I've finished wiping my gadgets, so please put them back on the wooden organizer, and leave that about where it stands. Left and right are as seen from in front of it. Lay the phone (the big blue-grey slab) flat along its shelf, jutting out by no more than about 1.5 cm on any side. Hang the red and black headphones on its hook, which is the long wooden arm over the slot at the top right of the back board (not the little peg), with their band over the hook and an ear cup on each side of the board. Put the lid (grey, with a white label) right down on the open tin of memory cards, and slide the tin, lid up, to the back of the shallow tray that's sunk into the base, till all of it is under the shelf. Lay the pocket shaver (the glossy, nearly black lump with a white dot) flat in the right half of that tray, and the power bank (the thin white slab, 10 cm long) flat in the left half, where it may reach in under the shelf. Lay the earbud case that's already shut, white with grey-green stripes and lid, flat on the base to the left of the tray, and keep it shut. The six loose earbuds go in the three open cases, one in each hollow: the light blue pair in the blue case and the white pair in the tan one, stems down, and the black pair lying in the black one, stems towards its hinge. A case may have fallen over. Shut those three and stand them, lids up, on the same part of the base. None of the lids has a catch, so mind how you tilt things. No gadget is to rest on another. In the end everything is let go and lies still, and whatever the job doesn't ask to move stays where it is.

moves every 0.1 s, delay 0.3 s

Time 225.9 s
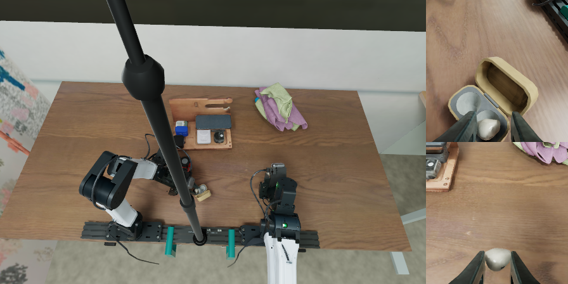C560 R557717340495553585600498508018 L490737332583551478474501403027

R435513495503444497500 L458490508496460501500
R437504497506444497500 L455495510492455500500
R439501496506445498500 L453497511489452499500
R441493498509445499500 L451498511488451499500
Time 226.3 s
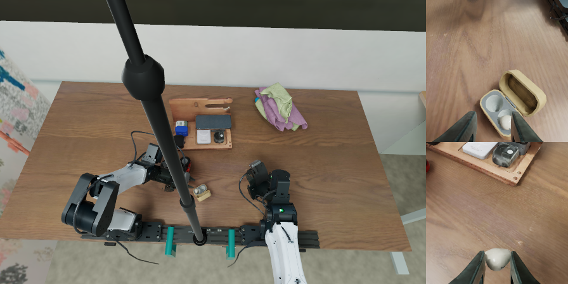C560 R539724343456555571583494556018 L485728335587550497490510401027

R442492498510446501500 L448496511489450498500
R444492497510446502500 L446495513491449498500
R446491496510446503500 L445483515496449497500
R447490497510447504500 L443474516498449497500
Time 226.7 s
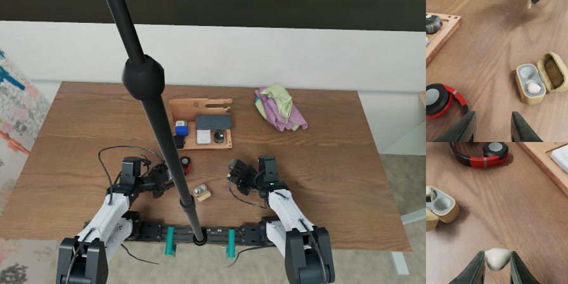C560 R521730343428560536541495591018 L470725338578550537539507408027

R452499494510448505500 L445470514499450496500
R456509491508450506500 L447464513500451496500
R472512492506465506500 L445476506497449497500
R485510497505480507500 L442492498493447497500
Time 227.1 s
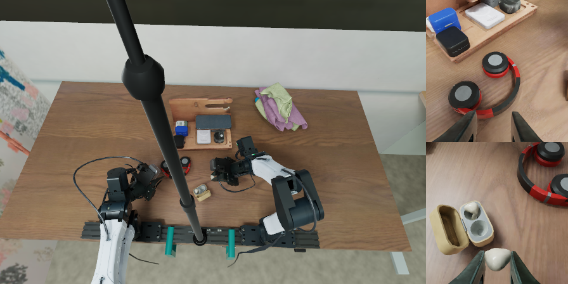C560 R505731342422563492487497599018 L455721342552551569578504438027

R494501500504492507500 L456496498495460498500
R495498502501496505500 L469490502500473499500
R495496501499498504500 L482485503504484500500
R495496502499499504500 L490486502504491500500
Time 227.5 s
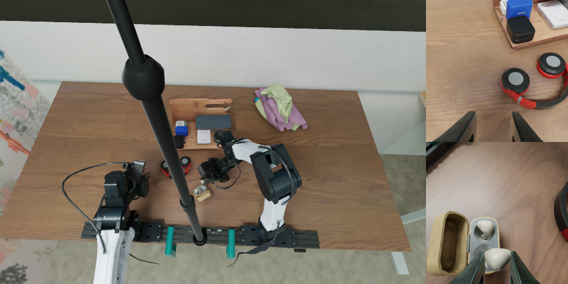C560 R497736339430563467454495589018 L442718343518557580598500479027

R496496502498499504500 L495486502504495500500
R496496502498499504500 L496486502504496500500
R496497501498499503500 L498488502503498500500
R497498500 L499493501
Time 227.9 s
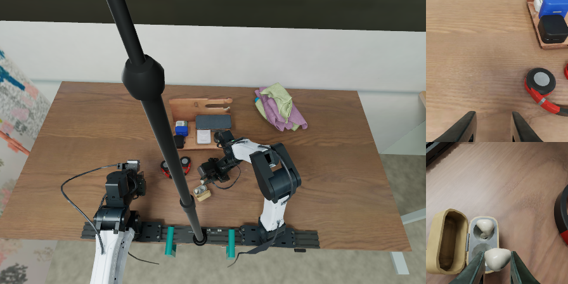C560 R497736339429563467452492587018 L436718343504558581600500495027

R499498500 L500496501
hold
hold
hold
